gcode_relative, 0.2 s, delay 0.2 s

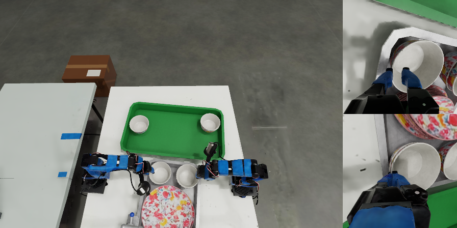R 11 -125 84, 2 32 -95, 12 94 32, 2. L 19 83 77, 3 -33 -94, 19 -92 33, 20. Camera -199 -33 934, 53 4 -85, 5 -100 -1

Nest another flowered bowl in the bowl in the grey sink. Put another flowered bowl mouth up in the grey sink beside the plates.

T1 G91 G1 X0.6 Y-2.3 Z12.0 A0.0 B0.0 C0.0 S26.4
T2 G91 G1 X27.6 Y8.6 Z-0.7 A-0.8 B0.1 C6.8 S25.9
